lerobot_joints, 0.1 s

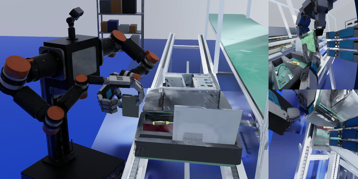R joints 147 -97 12 96 -17 -63 -114, 483 -29 284, -2 6 -100, -100 -3 2, 79, tips -99 -47 146, -134 -161 144, -91 -155 141, -63 -171 138. L joints -143 -83 -6 94 -63 -21 -82, 408 3 204, 99 -3 -11, 0 -97 23, 53, tips -101 60 138, -107 128 140, -80 144 139, -49 152 132. Torso joints 515. Base. Head 26 43. Camera 1352 -1412 935, -48 81 -34, 86 51 0
{"right_j1.pos": 147.2, "right_j2.pos": -97.2, "right_j3.pos": 12.3, "right_j4.pos": 96.4, "right_j5.pos": -17.0, "right_j6.pos": -63.2, "right_j7.pos": -113.5, "right_grip.pos": 56, "right_thumb_x.pos": -99.3, "right_thumb_y.pos": -46.6, "right_thumb_z.pos": 146.0, "right_index_x.pos": -133.9, "right_index_y.pos": -160.7, "right_index_z.pos": 144.2, "right_middle_x.pos": -91.0, "right_middle_y.pos": -155.3, "right_middle_z.pos": 141.1, "right_ring_x.pos": -63.3, "right_ring_y.pos": -171.0, "right_ring_z.pos": 138.2, "left_j1.pos": -142.6, "left_j2.pos": -83.1, "left_j3.pos": -5.9, "left_j4.pos": 93.8, "left_j5.pos": -63.3, "left_j6.pos": -20.5, "left_j7.pos": -82.3, "left_grip.pos": 37, "left_thumb_x.pos": -101.3, "left_thumb_y.pos": 60.4, "left_thumb_z.pos": 138.3, "left_index_x.pos": -107.3, "left_index_y.pos": 128.3, "left_index_z.pos": 140.4, "left_middle_x.pos": -80.0, "left_middle_y.pos": 143.7, "left_middle_z.pos": 138.6, "left_ring_x.pos": -49.3, "left_ring_y.pos": 152.5, "left_ring_z.pos": 132.4, "t1.pos": 515.0, "forward.pos": 0.0, "left.pos": 0.0, "turn_left.pos": 0.0, "pan.pos": 25.7, "tilt.pos": 42.9}

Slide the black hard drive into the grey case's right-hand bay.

{"right_j1.pos": 147.2, "right_j2.pos": -97.2, "right_j3.pos": 12.3, "right_j4.pos": 96.4, "right_j5.pos": -17.0, "right_j6.pos": -63.2, "right_j7.pos": -113.5, "right_grip.pos": 55, "right_thumb_x.pos": -99.1, "right_thumb_y.pos": -47.4, "right_thumb_z.pos": 145.6, "right_index_x.pos": -134.2, "right_index_y.pos": -161.2, "right_index_z.pos": 144.2, "right_middle_x.pos": -91.2, "right_middle_y.pos": -155.7, "right_middle_z.pos": 141.2, "right_ring_x.pos": -63.7, "right_ring_y.pos": -171.7, "right_ring_z.pos": 138.3, "left_j1.pos": -145.5, "left_j2.pos": -82.8, "left_j3.pos": -0.2, "left_j4.pos": 89.7, "left_j5.pos": -76.4, "left_j6.pos": -12.4, "left_j7.pos": -71.2, "left_grip.pos": 37, "left_thumb_x.pos": -101.1, "left_thumb_y.pos": 60.9, "left_thumb_z.pos": 138.1, "left_index_x.pos": -107.7, "left_index_y.pos": 128.8, "left_index_z.pos": 140.6, "left_middle_x.pos": -79.9, "left_middle_y.pos": 143.5, "left_middle_z.pos": 138.6, "left_ring_x.pos": -49.4, "left_ring_y.pos": 152.5, "left_ring_z.pos": 132.4, "t1.pos": 515.0, "forward.pos": -0.2, "left.pos": -0.1, "turn_left.pos": 0.0, "pan.pos": 25.7, "tilt.pos": 42.8}
